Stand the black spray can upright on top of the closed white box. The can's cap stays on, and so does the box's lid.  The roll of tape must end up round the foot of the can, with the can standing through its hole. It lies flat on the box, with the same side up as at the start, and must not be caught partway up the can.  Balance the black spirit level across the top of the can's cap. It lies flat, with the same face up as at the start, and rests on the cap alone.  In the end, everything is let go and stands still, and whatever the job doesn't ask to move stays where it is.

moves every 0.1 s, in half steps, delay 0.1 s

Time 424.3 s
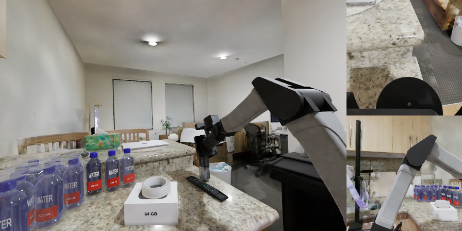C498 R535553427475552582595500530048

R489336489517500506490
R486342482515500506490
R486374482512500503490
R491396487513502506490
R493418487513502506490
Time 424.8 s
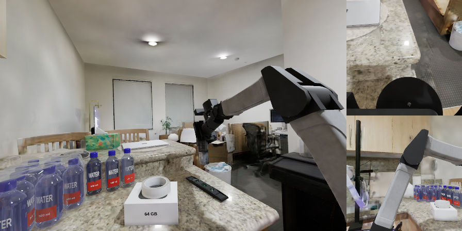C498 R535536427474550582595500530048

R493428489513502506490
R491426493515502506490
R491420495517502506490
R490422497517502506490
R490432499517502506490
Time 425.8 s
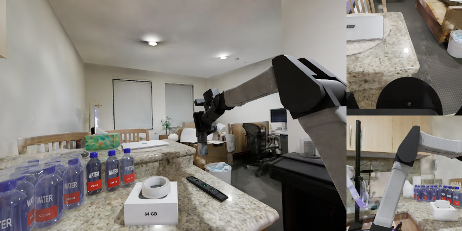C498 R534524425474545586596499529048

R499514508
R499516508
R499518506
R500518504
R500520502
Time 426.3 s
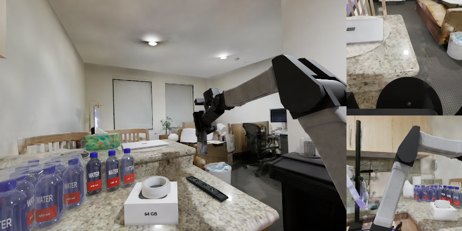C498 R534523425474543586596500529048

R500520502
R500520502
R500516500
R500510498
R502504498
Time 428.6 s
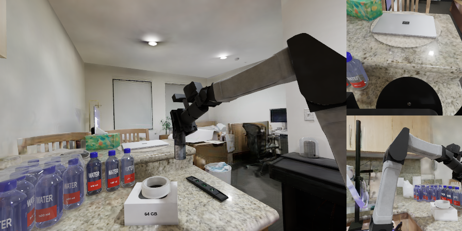C498 R503521400451544575584500554048

R457474421500474498490
R455478418500474498490
R457480419500474498490
R452482412500472498490
R463480423500476498490
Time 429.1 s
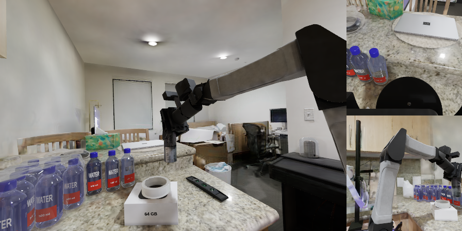C498 R492521390442544569577500564048

R463488423500478498490
R463496423500478498490
R463500423502480498490
R467518434504484500490
R476528449505490505490
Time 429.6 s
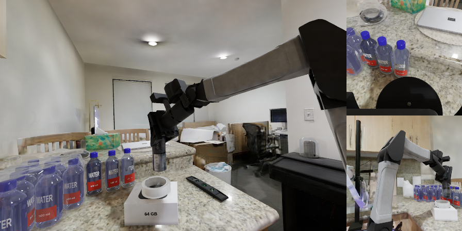C498 R481525377436548560568500573048

R489514471507494507490
R497506488509498507490
R498492498511500511490
R498492500513500512490
R500496498511500509490
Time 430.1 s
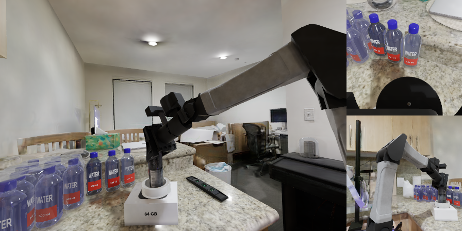C498 R479537372434550556565500576048

R500492498509500509490
R498480498509500509490
R498482498507500507490
R500488496507500505490
R501494494505500505490
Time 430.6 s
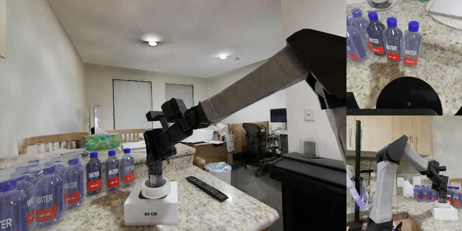C498 R479540373433547558565500576048

R503500494505500505490
R505506491
R505506491
R507506489
R510506487
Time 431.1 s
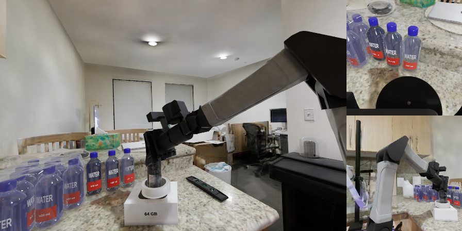C498 R478540374432543559566500575048

R510506487
R510506487
R510506487
R510506487496498496490
R507506489497498494490
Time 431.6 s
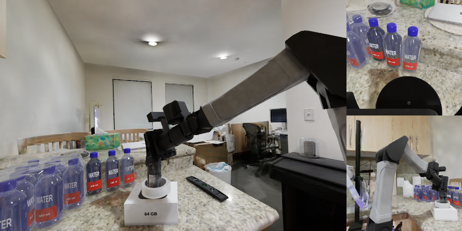C498 R478540373432542560566500575048

R507506491496498496490
R505506493496498496490
R505506493
R503506494
R502506496
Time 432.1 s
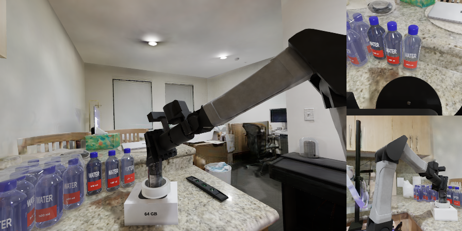C498 R479540372432543559566500575048

R500506498
R500506498
R500504498
R500506498
R500504498
R500504498
R500504500
R500504500
R500504500
R500504500
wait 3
R500504500498500498528
R500504500498500498528
R500504500498500498527
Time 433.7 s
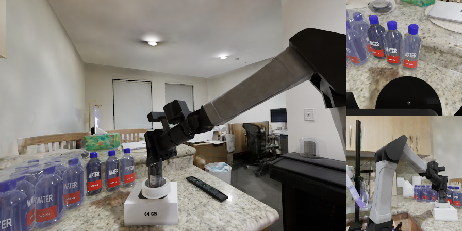C498 R480541372433545559566500575058

R493492505504500504507
R489480511507500509500
R487478511507500509500
R487478511507500509500
R487480511507500509500
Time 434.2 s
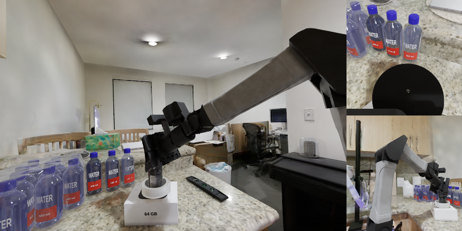C498 R481543371434549557566500575074

R489482509507500507500
R511486491505500505500
R533492472
R558498450
R574496434500502500500
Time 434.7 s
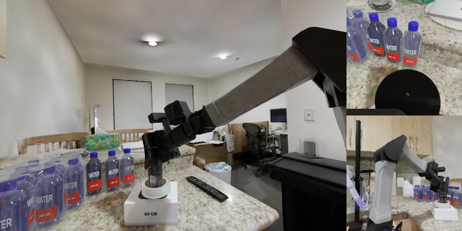C498 R482541370433545559566500575074

R574490436
R578496449500508500500
R587510460498512498500
R572520472496512496500
R574534501495516495500
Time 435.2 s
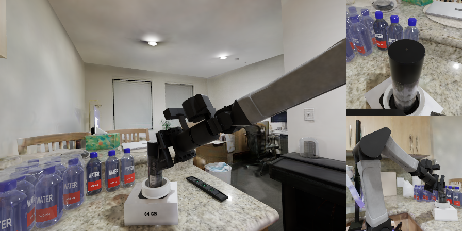C498 R494538359431542560565500576074

R581544528495520495500
R594554541495522493500
R591550551496522496494
R575540551498516498494
R566534556500514500500
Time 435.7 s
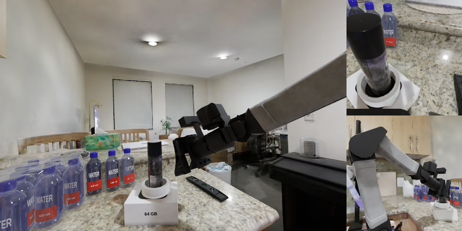C498 R508545366440545566574500567067

R549534542500510500500
R549550542496510498500
R551564542493510495500
R562568554493514495500
R555560543493512495500
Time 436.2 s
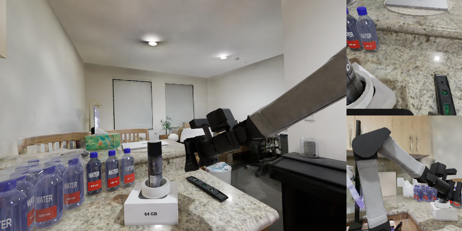C498 R517548377446542573580500560067

R553556542495510495500
R551554542496508496500
R553554546496508498500
R551550542494508497500
R533536524496504498500
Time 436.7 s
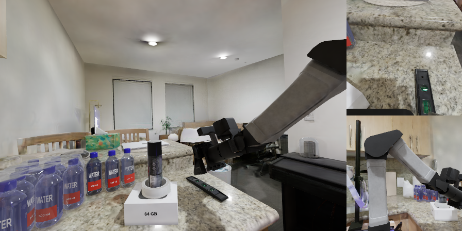C498 R526556388452544576585500553067

R526526521
R522518521
R527520525
R527520523498502498500
R522514523
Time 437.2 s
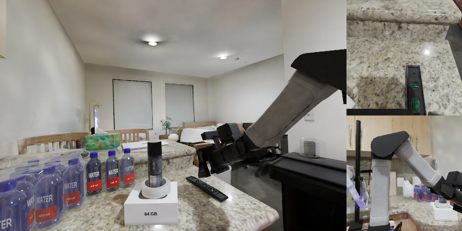C498 R531561392453545576585500552067

R518510520
R518508520
R520510520
R520510520498504500500
R516510514
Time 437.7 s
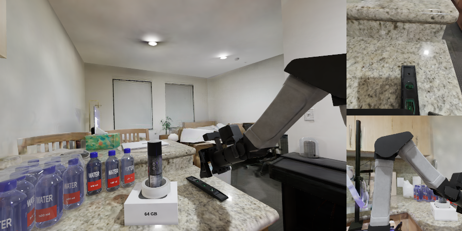C498 R533562395453545576585500552067

R513508510
R511508507
R511508505
R511508505
R511508505
R511508505
R508504503
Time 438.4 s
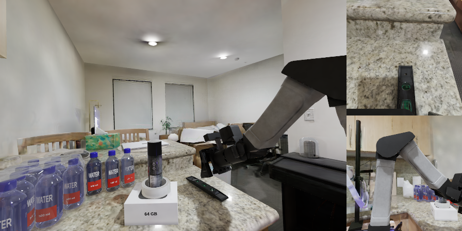C498 R534562396454545577586500551067

hold
hold
hold
R500504498
R500504498
R500504498
R500504498
R500504498
R500504498
R500504498
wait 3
R495520509493498495500
R489538523485496490500
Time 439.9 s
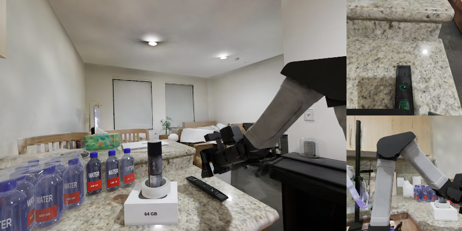C498 R535563397455545577586500551067

R485552528485496490500
R486554518485498492500
R489550507489498493500
R491540507491498495500
R493528509495500495500
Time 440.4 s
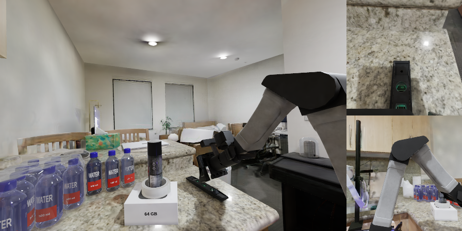C498 R533572402456553572586501552067

R493520509
R493518505
R494518503
R491518505
R491514509
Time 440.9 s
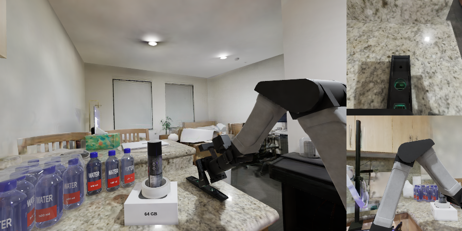C498 R533577403457556570586501552067

R489506511
R488496513508500501500
R489494511508500501500
R491494509508500501500
R491494507506500501500
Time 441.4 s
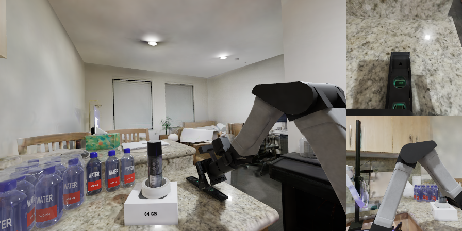C498 R533579404457557570586502552067

R491494507506500501500
R491494505
R494494503
R496496502
hold
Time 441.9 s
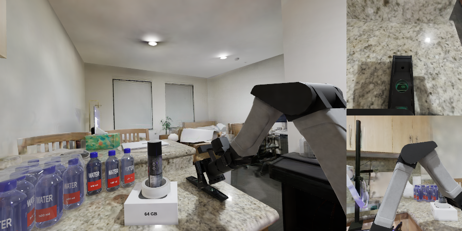C498 R531578404456555571585501553067

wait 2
R502502498
R502502498
R502504498
R502502498
hold
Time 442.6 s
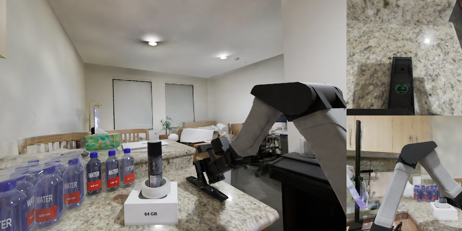C498 R531578405456555571585500552067

hold
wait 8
R500502498498500500460
R500502498498500500460
R500502498498500500460
R500502498500500500465
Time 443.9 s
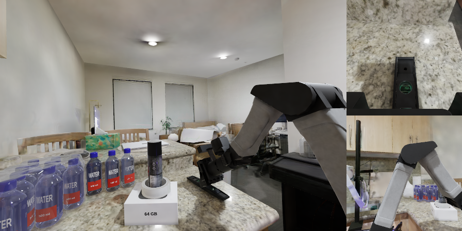C498 R531578405456555571585500552036

R500502498498500500465
R500502498500500500465
R500478498
R500454498
R496412496
R493370493
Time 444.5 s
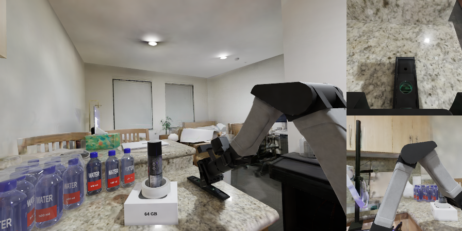C498 R531577404456556570585501552036

R481328494
R480350502510500503490
R475348493510500503490
R474360479
R471352468
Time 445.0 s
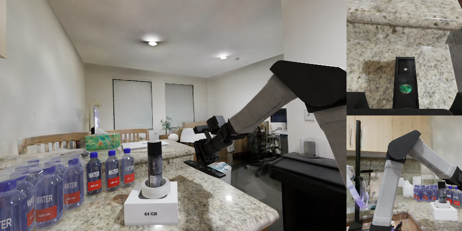C498 R528555404456556570584499554036

R465328468
R478358477505504505490
R485360474504506504490
R484368466500506502490
R472354461498506502490
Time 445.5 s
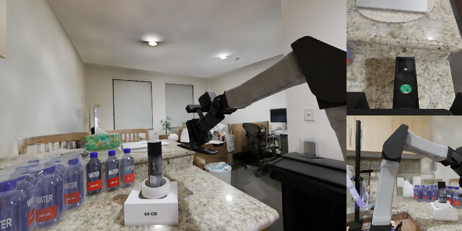C498 R520532401455556570584499554036

R445350451
R432370442
R430430440492506499490
R436480442487506494490
R443508449485510492490
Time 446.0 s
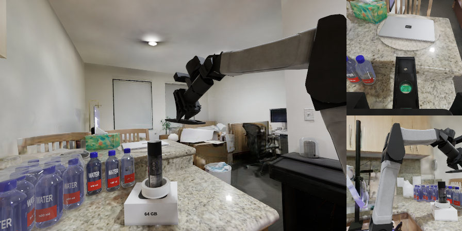C498 R506503391452550572583499556036

R465510468489510493490
R461498469496510498490
R455488469500510502490
R440482463504510504490
R447482472503508506490
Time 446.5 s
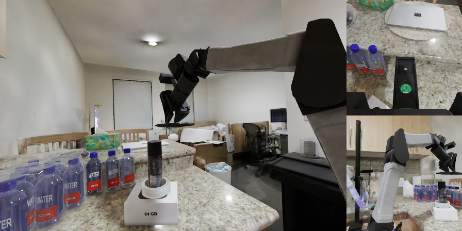C498 R495506382456557569583498555036

R454494477502508504490
R465502486502510504490
R465504488504508504490
R467502490504508504490
R469498490503506506490
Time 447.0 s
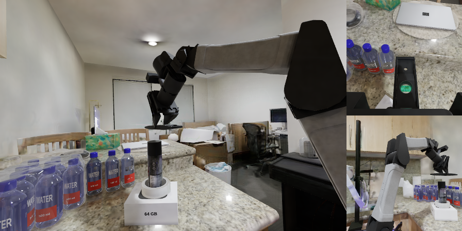C498 R485507375457558569584497555036

R478504499503506506490
R485506506503506506490
R489508509503506506490
R485508506505504509490
R483504506505504511490
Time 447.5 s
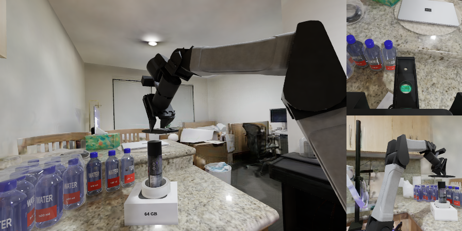C498 R483511373459560569584496554036

R481498504507502511490
R483482506509502513490
R485474508510502515490
R487468509510504515490
R491468509508504515490
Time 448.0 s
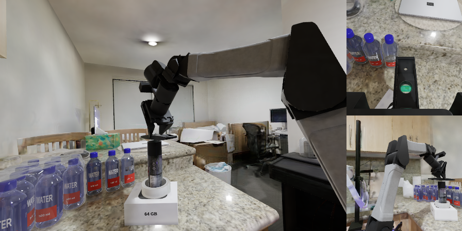C498 R482516373459561568584496554036

R491466507509504513490
R491466507509502513490
R493468505509502513490
R496472504507502511490
R500478500505500507490
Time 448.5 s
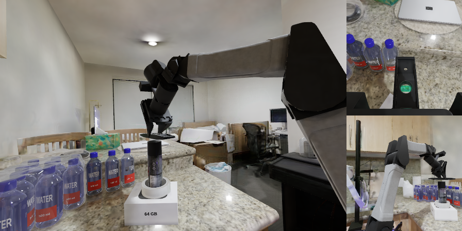C498 R480515374458558570585498553036

R502482496
R504488496
R504496496
R502504498
R500510500
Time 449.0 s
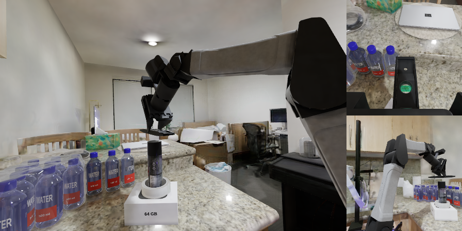C498 R480511374456555572585499552036

R500510500
R500508500
R500508500
R500506500
R500506500
R500506500
R500506500
R500506500
R500506500
R500506500
R500506500
R500506500
R500514496
R501522492
R501524490
R501508492
R498488498505502509490
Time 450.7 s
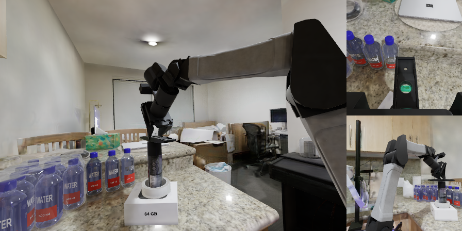C498 R481517373458558570585497553036

R502494496503502506490
R502500496503502506490
R502504496
R502502496
R502502496
